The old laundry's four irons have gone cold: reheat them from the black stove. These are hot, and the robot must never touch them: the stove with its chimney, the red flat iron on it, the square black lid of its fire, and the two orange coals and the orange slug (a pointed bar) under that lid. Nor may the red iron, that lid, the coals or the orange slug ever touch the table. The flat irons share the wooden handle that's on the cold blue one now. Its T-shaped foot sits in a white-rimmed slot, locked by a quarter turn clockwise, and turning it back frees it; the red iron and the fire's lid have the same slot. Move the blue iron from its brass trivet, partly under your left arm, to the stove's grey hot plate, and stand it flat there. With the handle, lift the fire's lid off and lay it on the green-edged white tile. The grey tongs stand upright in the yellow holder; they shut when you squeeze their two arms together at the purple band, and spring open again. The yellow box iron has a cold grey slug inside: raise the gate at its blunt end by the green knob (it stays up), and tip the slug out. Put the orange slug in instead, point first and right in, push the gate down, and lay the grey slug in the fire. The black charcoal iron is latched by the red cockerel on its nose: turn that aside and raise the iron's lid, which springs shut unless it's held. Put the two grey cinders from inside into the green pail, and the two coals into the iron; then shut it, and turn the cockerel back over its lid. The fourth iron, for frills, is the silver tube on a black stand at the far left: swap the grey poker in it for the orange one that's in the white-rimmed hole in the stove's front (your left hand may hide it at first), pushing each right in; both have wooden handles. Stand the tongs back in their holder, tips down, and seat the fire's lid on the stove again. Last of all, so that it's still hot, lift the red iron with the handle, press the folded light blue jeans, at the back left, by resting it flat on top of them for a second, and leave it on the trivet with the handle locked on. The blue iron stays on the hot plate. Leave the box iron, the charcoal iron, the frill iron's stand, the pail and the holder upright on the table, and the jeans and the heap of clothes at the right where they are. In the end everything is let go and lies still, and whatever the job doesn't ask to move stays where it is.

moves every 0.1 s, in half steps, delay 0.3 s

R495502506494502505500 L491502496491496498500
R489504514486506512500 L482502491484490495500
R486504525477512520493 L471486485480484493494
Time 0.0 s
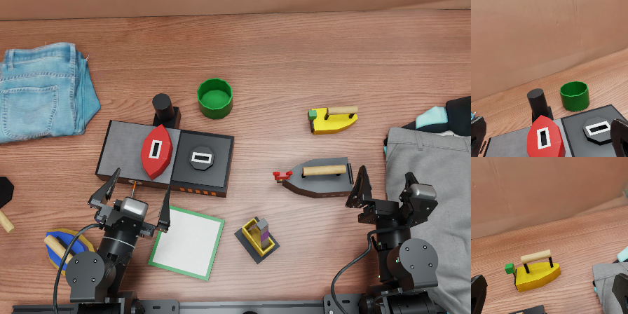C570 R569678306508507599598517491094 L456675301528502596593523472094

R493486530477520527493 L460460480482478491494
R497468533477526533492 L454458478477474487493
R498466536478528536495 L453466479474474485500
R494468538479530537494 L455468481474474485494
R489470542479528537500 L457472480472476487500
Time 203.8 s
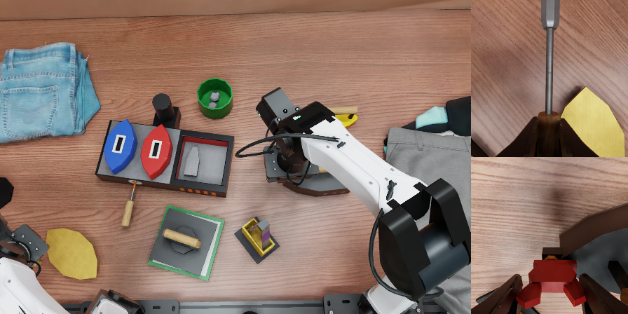C570 R524707312496600499600504507050 L393704273470592526569502573016

L500504576503506500500
L495500592504508501500
R500480500 L488490599506506505500
R502462501 L487488600508506506500
R499446504 L487490596506504505500
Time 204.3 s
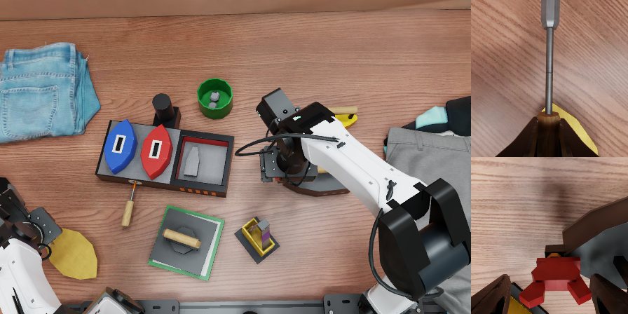C570 R523707312495600498600505503060 L396708285475592529576501564016

R501424516510496503500 L486506585506504505500
R507406520516494505500 L484522578506502505500
R506424522516494505500 L487516553
R521444519524482505500 L488528539
R540464507526472502500 L482536537506498505500
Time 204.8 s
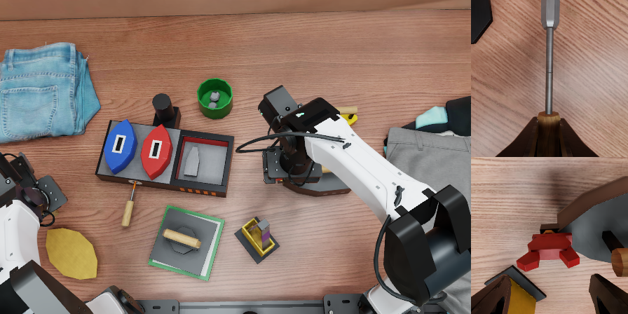C570 R525699309496600495600504502060 L394712304476592532581501559016

R562474494530464500506 L489542527
R571484489532458497506 L503544510
R574492488532454494505 L508528503
R574494486532452491500 L508514503
R574494486532450491500 L506506505501500498528
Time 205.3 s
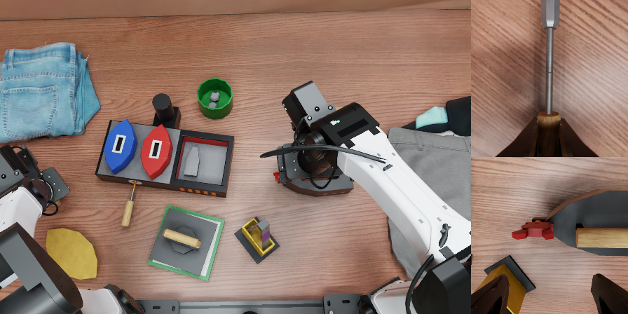C570 R533691309489599511599509514065 L392720309474591533581501559016

R572494484532448491500 L505504506501500498528
R546496492523458493500 L506478505501500498515
R518500496512468494500 L506452505
R499504502504478495500 L517424508503508500500
R499504502501488496500 L520396523512514507500
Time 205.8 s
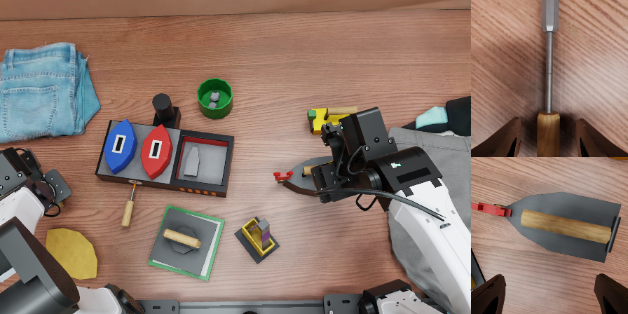C570 R548689305486595529593502536067 L392722308475591532580501559043

R499504504500492497500 L515414526514514508500
R499504504500492497500 L535438519510524507500
R499502504501494498500 L558456509508534503500
R500502503 L560462508508534503500
R499504502 L570468500506538502500
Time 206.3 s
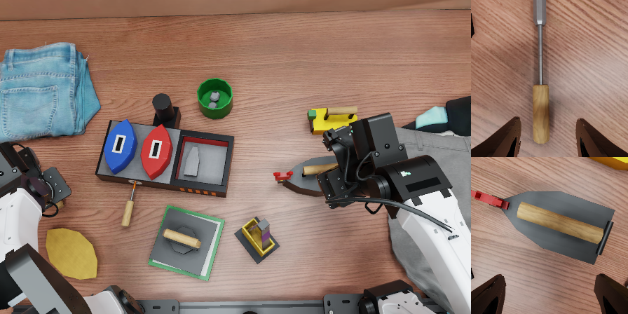C570 R548689305486594529590500544067 L397711306477592531583501556043

L584480491501542498500
L576484492501536498500
L575478494504538498500
L583478490502540497500
L574482491502538497500
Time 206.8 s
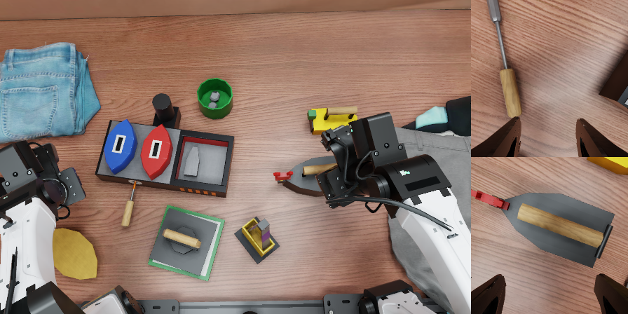C570 R547689306485594530589500545067 L409705306483591537593502537043

L578480494504538498500
L584482488502540497500
L577484488502536497500
L567484491502534497500
L562488492500530497500
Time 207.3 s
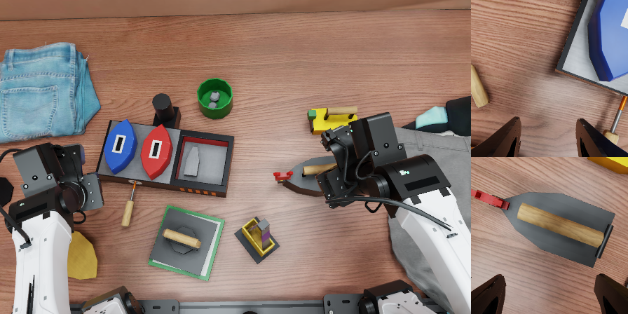C570 R547689306485594529589500545067 L422701304491591540598502518043

L560490490501528496500
L550488493502524497500
L539488495504520498500
L531500496502516497505
L525508497502514497505
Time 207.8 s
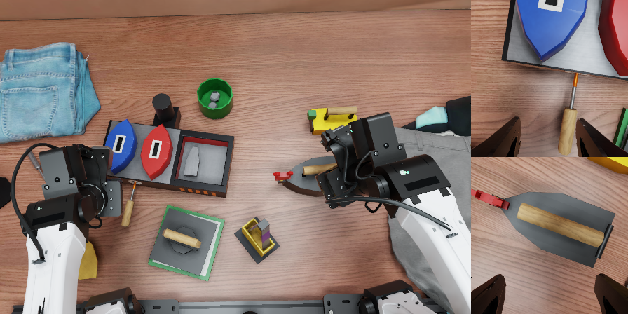C570 R547689305485594529589500545067 L433699302499591540600501499043

L525514494500512497500
L524512495502512497500
L521512499502512497500
L521512499502512497500
L520508500502510497500
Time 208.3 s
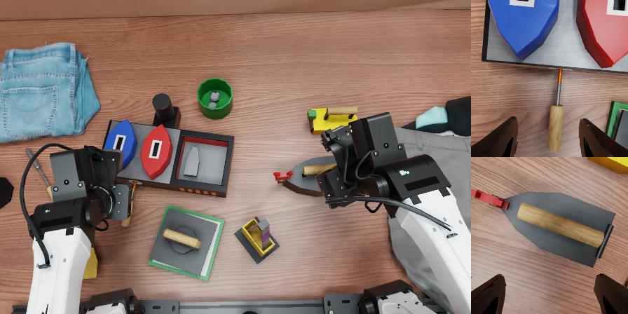C570 R547689305485594529589500545067 L437700301502592540600501493047

L517504498502508497500
L513502500502508497500
L513500500502506497500
L513498500502506497500
L513500500502506497500
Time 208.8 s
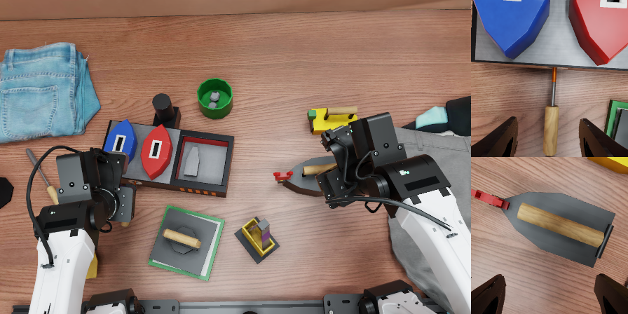C570 R547689305485594529589500545067 L438702301503592540600501491047

L510498500502506497500
L507498500
L504498501
hold
hold
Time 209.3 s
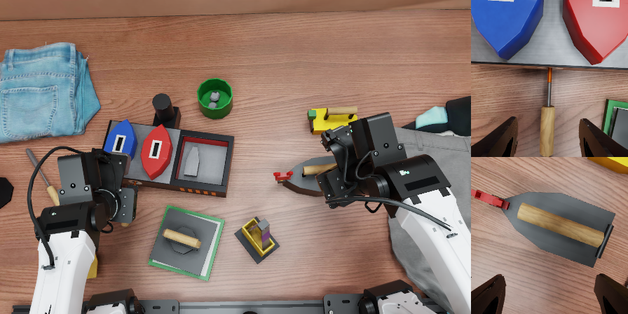C570 R547689305485594529589500545067 L440702301505591541599500488047

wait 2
L496526495
L492548491
L492548487
L492544487
L489540492
